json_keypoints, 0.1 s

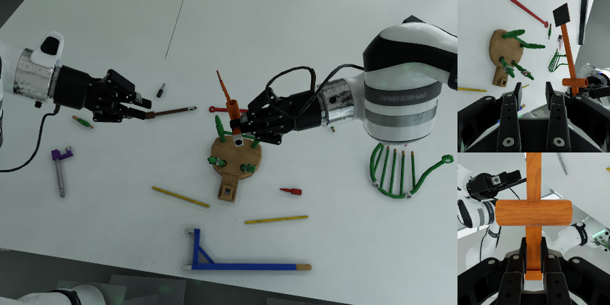R 419 26 320, -27 94 -22, -28 -30 -91, 17. L 448 242 300, 18 -80 -57, 25 -53 81, 36. Camera 140 8 756, 45 5 -89, 14 -99 1
{"right": {"points": [451.8, -86.8, 347.2, 424.2, 31.0, 337.0, 414.1, 20.0, 303.6]}, "left": {"points": [426.1, 337.8, 368.4, 454.8, 227.1, 322.6, 440.9, 256.6, 276.9]}}

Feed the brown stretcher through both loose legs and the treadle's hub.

{"right": {"points": [440.6, -74.7, 364.3, 415.6, 33.5, 317.8, 411.5, 23.5, 300.9]}, "left": {"points": [411.6, 358.6, 396.5, 437.7, 261.5, 325.2, 424.6, 301.5, 288.1]}}
